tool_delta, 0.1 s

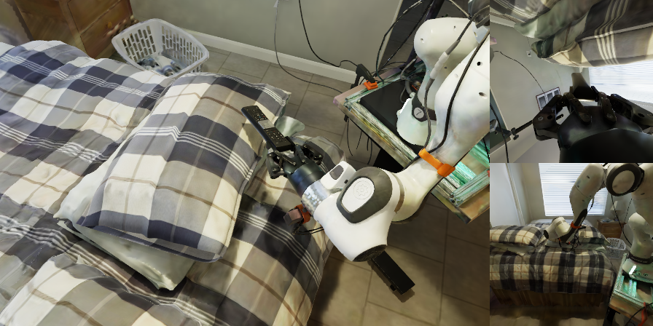R 86 707 587, -44 13 89, -90 -15 -42, 48. Camera 1028, 0 80 60, 100 0 0

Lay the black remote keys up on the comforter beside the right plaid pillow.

R511471480522508513459
